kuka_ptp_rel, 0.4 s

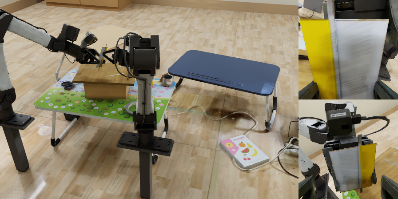R joints 16 75 27 52 -64 30, 256 -82 532, 18 98 2, 87 -15 -47, 77. L joints -33 93 55 8 60 4, 260 -27 496, -10 -96 -25, -93 0 37, 60. Camera -837 -553 1037, 82 22 -53, 26 -97 0

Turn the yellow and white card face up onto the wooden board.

R: PTP_REL {A1 -1.51, A2 -6.17, A3 8.60, A4 -32.36, A5 9.13, A6 -7.61}
R: GRIP(61.9)
L: PTP_REL {A1 0.07, A2 4.14, A3 15.96, A4 -31.58, A5 -11.34, A6 17.46}
L: GRIP(49.5)
